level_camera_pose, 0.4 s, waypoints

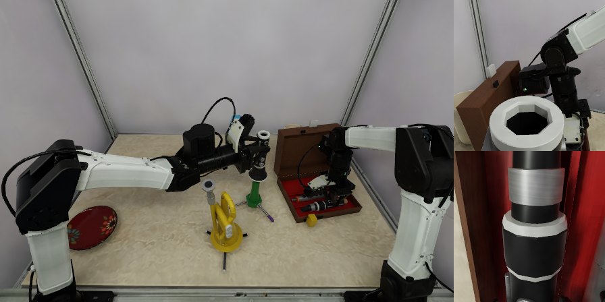R 368 619 477, 4 97 -22, -22 23 95, 38. L 98 380 481, 92 0 40, 40 2 -92, 34. Camera 659, 0 64 77, 100 0 0
R592655369504597478478523595038 L524595370592500540540502408034

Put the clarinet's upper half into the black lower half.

R593658369498600491482508598038 L524595370592500540540502408028
